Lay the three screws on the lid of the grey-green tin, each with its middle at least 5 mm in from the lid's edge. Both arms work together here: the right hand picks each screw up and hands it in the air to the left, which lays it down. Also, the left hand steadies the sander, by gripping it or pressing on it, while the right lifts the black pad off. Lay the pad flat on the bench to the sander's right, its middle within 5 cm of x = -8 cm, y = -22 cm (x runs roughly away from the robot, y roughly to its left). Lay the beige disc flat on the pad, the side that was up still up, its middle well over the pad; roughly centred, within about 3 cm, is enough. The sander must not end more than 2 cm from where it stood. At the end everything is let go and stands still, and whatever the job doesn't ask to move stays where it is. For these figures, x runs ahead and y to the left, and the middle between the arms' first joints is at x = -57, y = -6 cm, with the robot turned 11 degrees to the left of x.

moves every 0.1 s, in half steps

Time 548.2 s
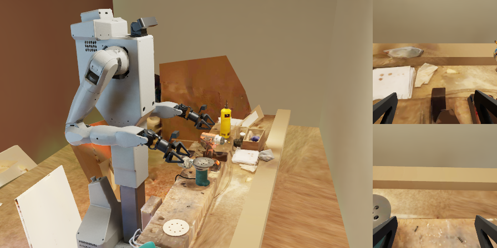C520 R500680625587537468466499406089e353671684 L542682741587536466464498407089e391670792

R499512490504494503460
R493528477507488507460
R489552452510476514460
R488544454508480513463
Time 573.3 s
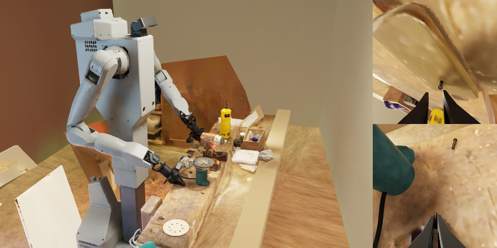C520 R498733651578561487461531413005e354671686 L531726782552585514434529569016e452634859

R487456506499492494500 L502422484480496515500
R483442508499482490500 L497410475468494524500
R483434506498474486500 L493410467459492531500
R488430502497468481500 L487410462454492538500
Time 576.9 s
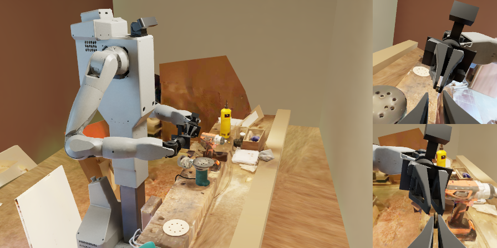C520 R501671674536507593593501463005e373664620 L503672677483501401405472516017e433675806

L498502486
L501496492
L501496496
hold
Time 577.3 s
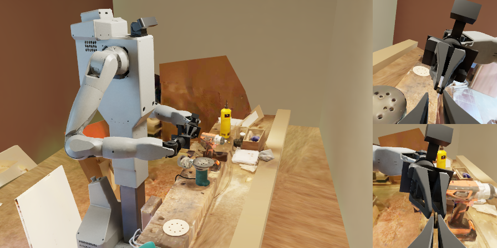C520 R501671674536507593593500463005e373664620 L503672676483501401405472516017e433676805

hold
L497494495
L495488491
L495490491498500500495
L497494495498500500495
L500496498500500500492
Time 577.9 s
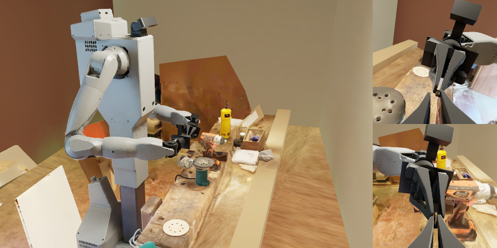C520 R501671674536507593593500463005e373664620 L502672675484501401405472515010e433676805

L500498500500500500494
L500498500500500500495
hold
hold
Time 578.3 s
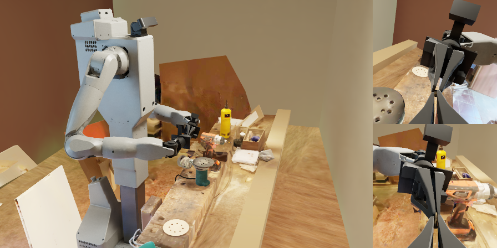C520 R501671674537507593593500463005e373664620 L502671675483501401405472516003e433676805

hold
L500498498500500500505
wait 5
R500500502500500500514
R500500502502500500514
R500500500502500500510
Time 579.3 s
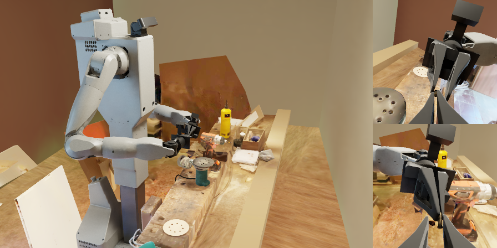C520 R501671674536507593593500464017e373664620 L502671675484501401405472515003e433676804

R504500499
R504498499
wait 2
R497500492500502500495 L501502510
R494500485500500500495 L502502516
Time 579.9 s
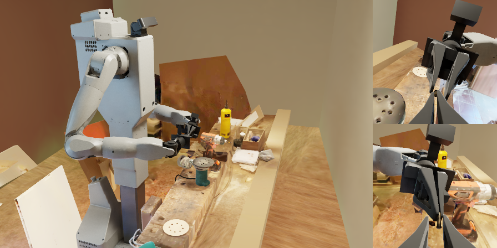C520 R501670674536507593593500464015e372663620 L502671675483501401405472516003e433675805

R493504467500506502504 L502500545
R493512451499514506506 L504498571
R495534439502528514500 L501502607
R501552437503540521500 L496504627
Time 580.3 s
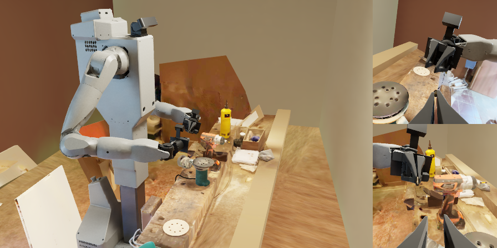C520 R502673663549508587587504450018e367662620 L504668690484499401405473516003e430672815

R505568438504550527500 L493506638507500497500
R506574440506554529500 L489508638511502495500
R510572445508556529500 L492514626522506487500
R512570447508558529500 L500518617531508478500
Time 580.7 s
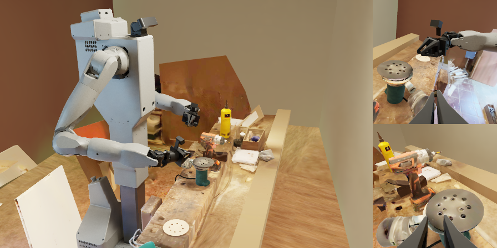C520 R505687648577519561558521421018e357662628 L503670716483510402404477515003e426661834

R514566445508558527500 L506522602541510469500
R506538471506534515500 L505514561529508480500
R508538471506534515500 L504516555531508478500
R507526477505524511500 L505512537522504485500
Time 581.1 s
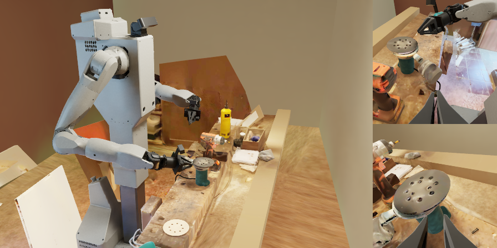C520 R506696641587528541533529410018e353665638 L505672729481532407402490516003e431651847

R511536463504534515500 L508516558534508476500
R515550454505544521500 L515522581545510468500
R520562446507558525500 L522528602556512459500
R519560462509554523500 L514524599556514459500
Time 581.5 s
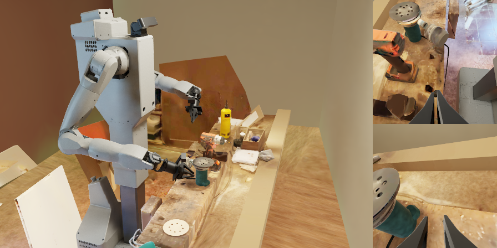C520 R509705629591540512499533405018e355670650 L510675743487560421402506520003e436638859

R514540484508534515500 L502516557533508478500
R520530499506530513500 L500518559533508478500
R516522498503526510500e537518570 L501512538520504485500
R521528507504532513500e550520590 L505520561534508476500
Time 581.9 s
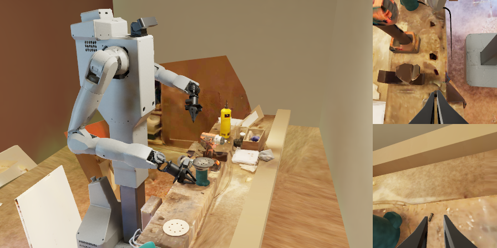C520 R512714626585551490469534411018e363675667 L512678756497580440406519529003e438625867

R518528515505528511500 L502512541524506485500
R525542526504530513500 L509520552533508478500e494478511
R533552535504534515500 L515530565543510470500e493480509
R534554531505526511500 L529544567550510461500
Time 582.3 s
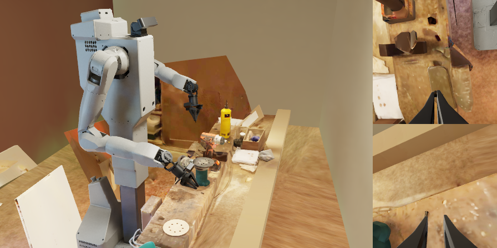C520 R515724630575560473447531421018e372677681 L516683768513592464413528541003e440619870

R536546533506514503500 L525556554549512465500
R521532511502506500500e520504491 L534566543552514463500e580464507
R507520491e504504470 L551568538552514459500e582494491
R504506488 L557554526542510463500e563520481
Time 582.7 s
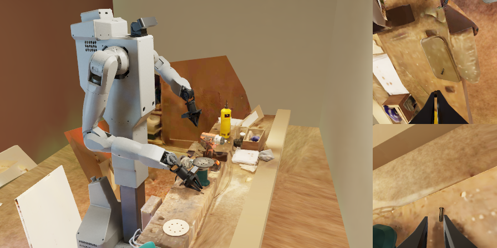C520 R519730634574561472444532424018e377678684 L519695775529595489423530556003e449614871

R502500488 L555552524539508465500e546534476
R503498496 L561566529546510460500e533562464
Re495500481 L562582519544510460500e515588452
Re493500477 L561596511542508463500e502608442
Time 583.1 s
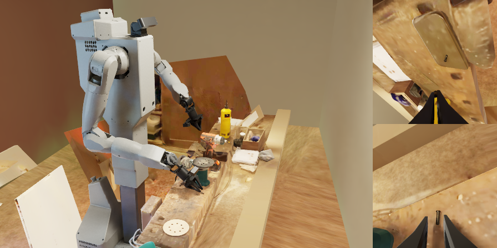C520 R519730634574561471444532424018e377678682 L525704780544590506430530565003e453621867

R501498496 L546604492528506472500e491614436
R501500496 L535604479519504480500e485608435
L524576475508500489500e489580448
L515544478
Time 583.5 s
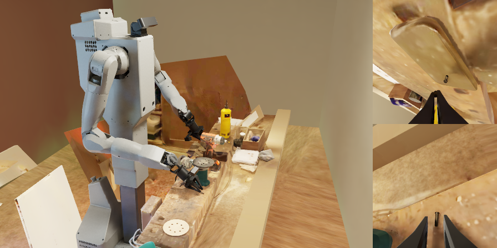C520 R519730633574561471444532424018e377678680 L528722777551585514433528569003e450636858

L510512487
Re496500487 L514496502
Re496500487 L508496503
L506500503
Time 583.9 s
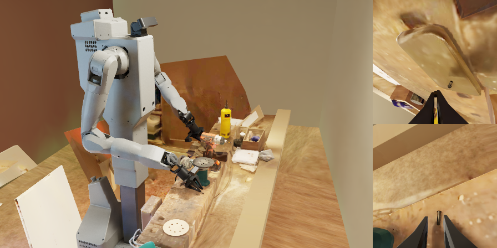C520 R520730633574561471444532423018e377678679 L529722776552584514434530569003e450638857

L504500503
L504500503
L504498503
L504498501
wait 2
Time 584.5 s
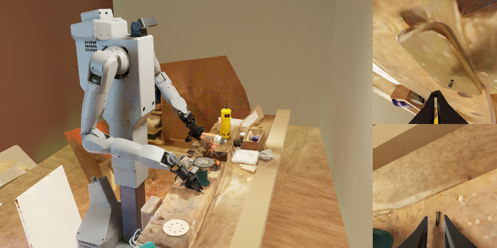C520 R520730633574561471444532424018e377678679 L529722776552584514434530569003e450638857

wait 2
R500504500 L502516502
R500508500 L505532507
R502512498 L503534507
R504512499 L498530502
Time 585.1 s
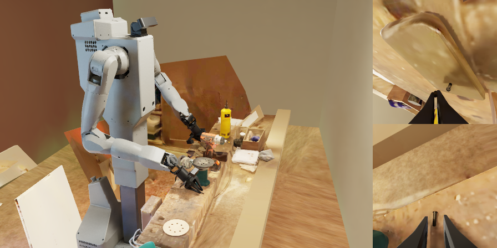C520 R519732633573561471443531424018e377678679 L532725779553583515434529569003e450639856

R504506501 L495518495
L497506493
L499500496
hold
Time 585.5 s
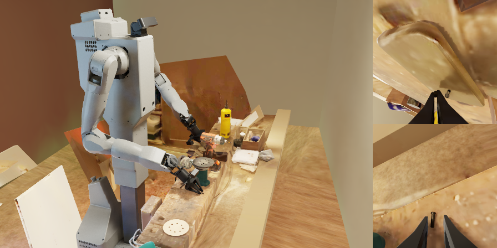C520 R520733632573562470443531424018e377679679 L532727779553584515434529569003e449640855

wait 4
R502502502
R504504503
R504504503 L500500500500500500515
R502504502 L500500500500500500515
R500504500500500500495 L500500500500500500510
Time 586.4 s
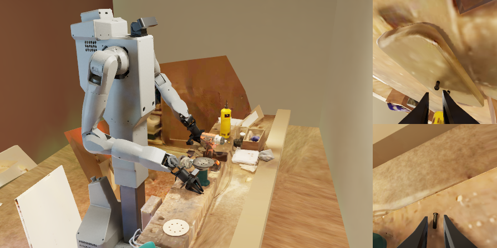C520 R520733633574561471443532424017e378679678 L531728779553584515434529569016e449640855

R500506500500500502495
R500508502500500502493
R500506502500500500495
R500504500500500500495e497500490
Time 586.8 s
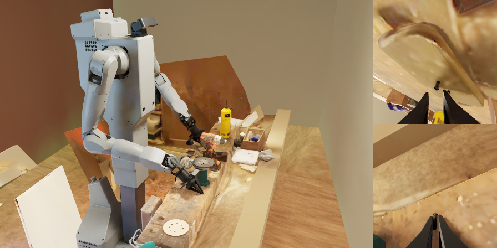C520 R521733633574561471443532424005e378679678 L531728779553584515434529569016e449640855

R498504502500500502495e497500490
R498504500
R497504495
R498504498
R498504498500500500506
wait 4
R494494501 L499486504
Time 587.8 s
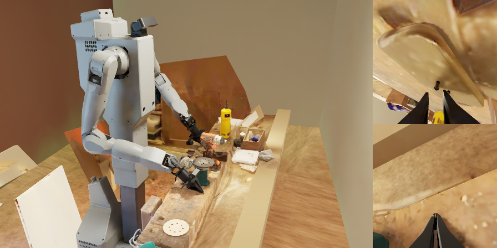C520 R521733634574561471444532423003e377679677 L531727778553584515434530569016e450639856

R491486505 L499472508
R485464506500494498500 L490438511495500505500
R483446508499488494500 L487412520493498509500
R478432501498476488500 L478398515481496518500
